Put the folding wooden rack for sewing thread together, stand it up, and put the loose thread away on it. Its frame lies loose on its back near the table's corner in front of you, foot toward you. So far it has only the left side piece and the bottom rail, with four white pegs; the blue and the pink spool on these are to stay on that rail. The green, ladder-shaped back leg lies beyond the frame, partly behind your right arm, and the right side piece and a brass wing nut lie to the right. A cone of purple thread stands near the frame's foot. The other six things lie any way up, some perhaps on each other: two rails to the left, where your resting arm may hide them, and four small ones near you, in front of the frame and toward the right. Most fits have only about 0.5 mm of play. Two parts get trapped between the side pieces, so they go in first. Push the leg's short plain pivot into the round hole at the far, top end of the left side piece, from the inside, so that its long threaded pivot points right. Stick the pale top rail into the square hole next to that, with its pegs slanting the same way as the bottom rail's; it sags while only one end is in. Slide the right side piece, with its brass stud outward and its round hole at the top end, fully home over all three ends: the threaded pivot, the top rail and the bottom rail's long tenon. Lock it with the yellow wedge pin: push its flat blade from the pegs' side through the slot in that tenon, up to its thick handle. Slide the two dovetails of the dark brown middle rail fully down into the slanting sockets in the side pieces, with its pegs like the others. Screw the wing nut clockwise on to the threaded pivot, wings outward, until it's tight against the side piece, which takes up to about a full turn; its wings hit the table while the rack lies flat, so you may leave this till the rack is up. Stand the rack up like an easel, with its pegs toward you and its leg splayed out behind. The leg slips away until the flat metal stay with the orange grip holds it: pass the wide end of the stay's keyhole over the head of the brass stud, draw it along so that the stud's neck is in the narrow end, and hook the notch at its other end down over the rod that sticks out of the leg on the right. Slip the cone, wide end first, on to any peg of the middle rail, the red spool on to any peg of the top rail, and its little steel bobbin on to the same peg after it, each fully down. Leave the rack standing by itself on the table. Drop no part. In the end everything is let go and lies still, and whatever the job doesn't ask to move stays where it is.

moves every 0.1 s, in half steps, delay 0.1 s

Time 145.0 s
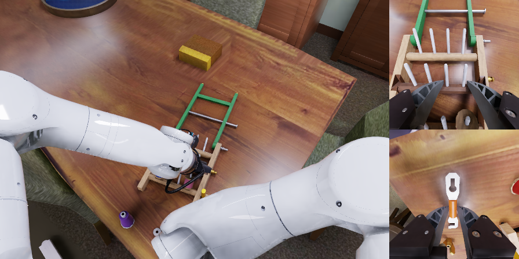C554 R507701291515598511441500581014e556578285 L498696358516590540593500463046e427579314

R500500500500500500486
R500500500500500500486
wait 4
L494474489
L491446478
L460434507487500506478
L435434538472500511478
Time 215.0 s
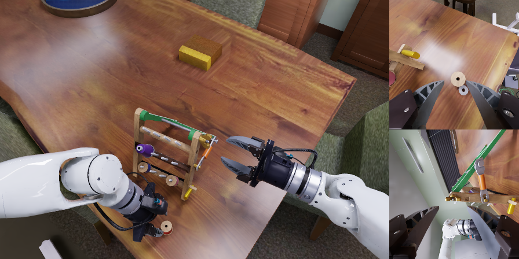C554 R518645342411499545486596475057e608608243 L480694309542591495484501401043e383595280

L502512493
hold
hold
hold
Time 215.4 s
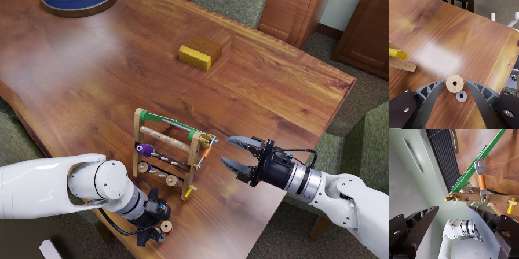C554 R518645342411499545486596475057e608608243 L481697308541591493484500401043e385597283

hold
L501500502500500500460
L501500502500500500460
L500500500500500500471
L500500500499500498472
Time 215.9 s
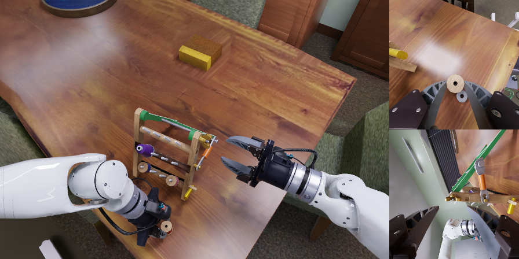C554 R518645342411499545486596475057e608608243 L481697308541591493484500401028e385597283

L500500500499500498472
L496502501498500501472
hold
hold
